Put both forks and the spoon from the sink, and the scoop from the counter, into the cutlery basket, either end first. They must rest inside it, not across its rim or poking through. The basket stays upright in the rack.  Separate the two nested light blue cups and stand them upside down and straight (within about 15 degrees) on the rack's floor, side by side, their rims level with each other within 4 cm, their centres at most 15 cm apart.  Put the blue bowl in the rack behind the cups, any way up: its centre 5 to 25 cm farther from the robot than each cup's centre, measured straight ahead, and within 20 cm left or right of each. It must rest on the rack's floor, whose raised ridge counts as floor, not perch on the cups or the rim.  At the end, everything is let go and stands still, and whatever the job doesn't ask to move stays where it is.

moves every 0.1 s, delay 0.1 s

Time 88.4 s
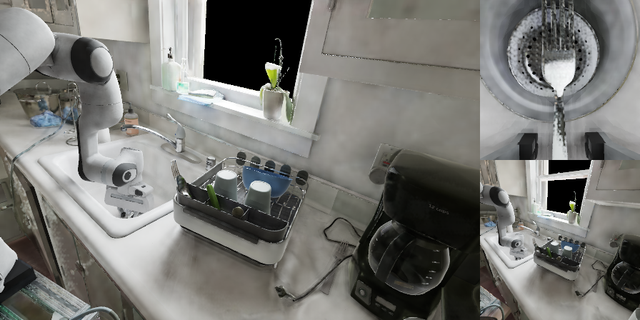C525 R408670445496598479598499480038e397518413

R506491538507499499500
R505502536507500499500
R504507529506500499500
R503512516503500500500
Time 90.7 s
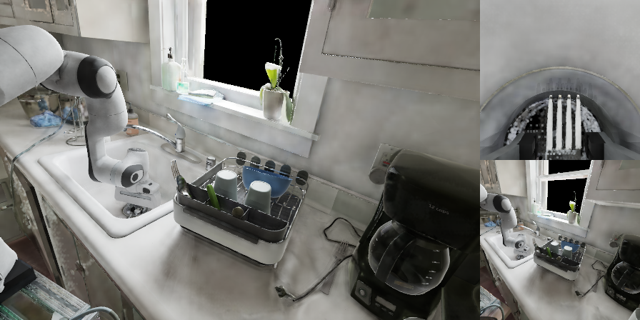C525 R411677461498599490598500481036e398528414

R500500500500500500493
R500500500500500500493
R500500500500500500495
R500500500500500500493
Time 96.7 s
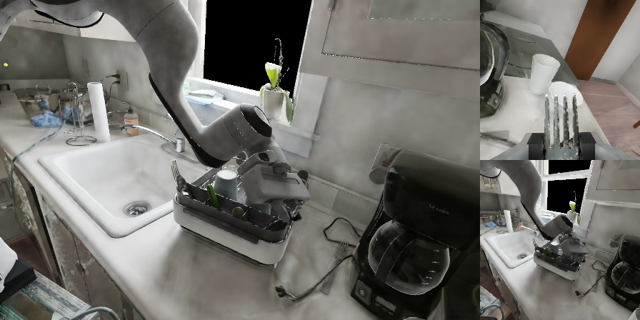C525 R542580351537549421425466444026e431484366

hold
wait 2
R500500501501500500516
R500499501500500500516
R496490509500500500511
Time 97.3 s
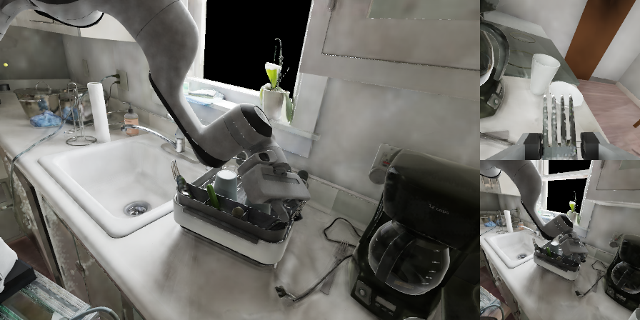C525 R542580351537549421424466444037e430484366

R492481517
R488472523
R487471522
R488467520
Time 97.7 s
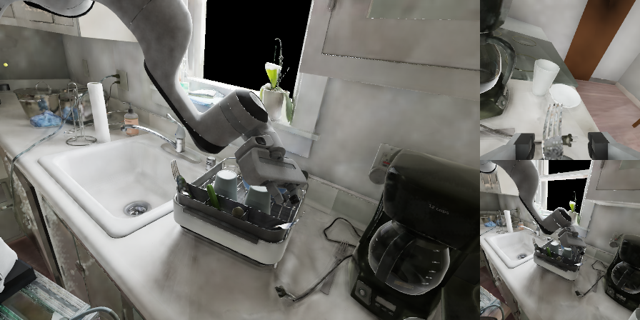C525 R539572358537549421424466444043e426480366

R489463520
R490464516
R493470512
R497486505
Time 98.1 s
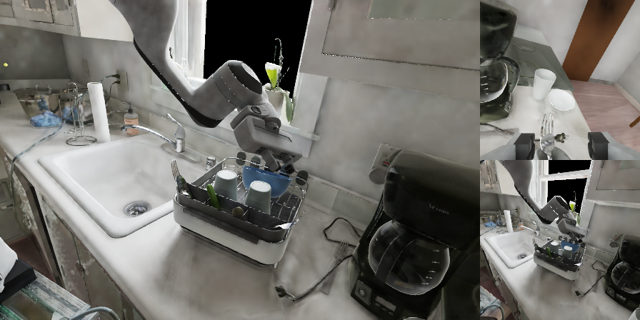C525 R535557366537549421424466444043e420475365

R499496502
R500502499
hold
hold
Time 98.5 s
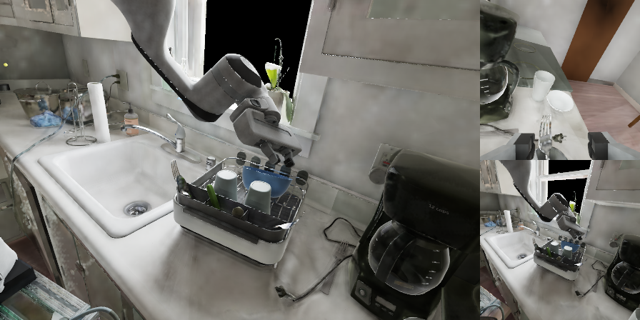C525 R535555367536549421424466444043e419474364

hold
hold
hold
hold
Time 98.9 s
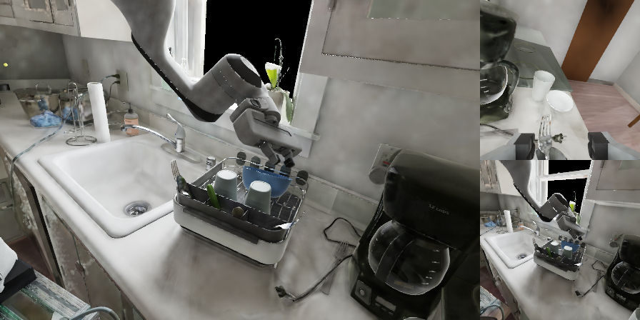C525 R535555367536549421424466444043e419474364

hold
hold
hold
hold
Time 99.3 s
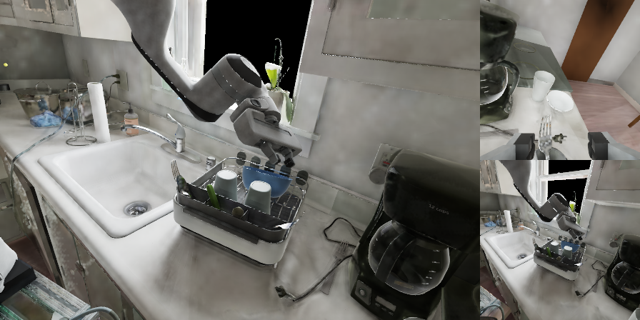C525 R535555367537549421424466444043e419474364

hold
hold
hold
hold
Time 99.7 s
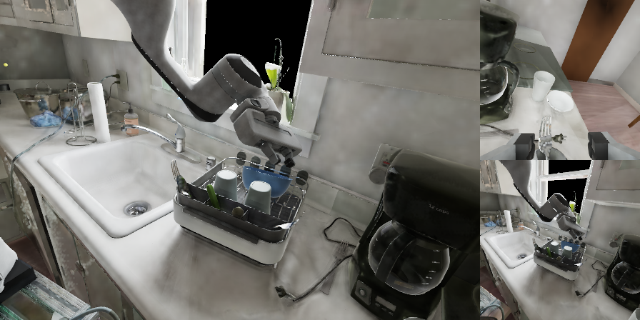C525 R535555367537549421424466444043e419474364

done
